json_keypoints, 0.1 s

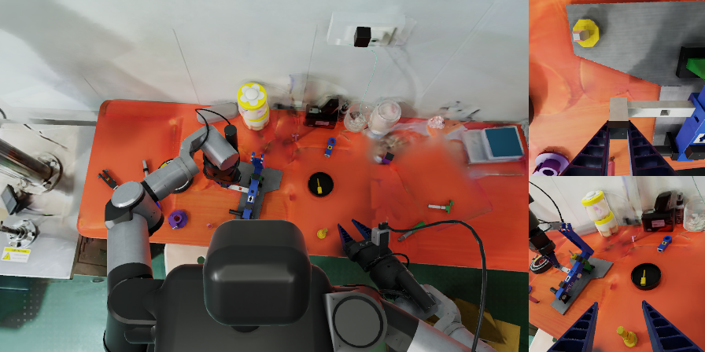R 225 -278 214, 82 42 -39, 32 -90 -30, 50. L 396 98 65, -4 0 -100, -26 -97 1, 20. Camera 41 -34 1244, 31 0 -95, -1 -100 0
{"right": {"points": [126.6, -328.5, 260.7, 214.1, -247.0, 224.3, 236.1, -309.7, 203.5]}, "left": {"points": [401.4, 97.4, 184.5, 391.0, 78.4, 64.8, 401.4, 117.1, 64.5]}}

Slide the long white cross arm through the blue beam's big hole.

{"right": {"points": [126.9, -328.5, 260.9, 214.4, -247.0, 224.5, 236.4, -309.7, 203.8]}, "left": {"points": [399.7, 91.6, 184.6, 391.8, 82.4, 64.8, 397.0, 101.7, 64.6]}}
